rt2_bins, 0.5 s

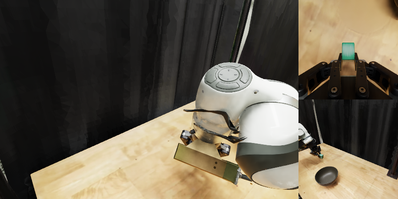R 509 184 76, 26 -35 -90, -86 -51 -6, 28. Camera 267 573 484, 71 -52 -47, -57 -82 5

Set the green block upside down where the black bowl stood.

0 121 134 105 111 125 135 255
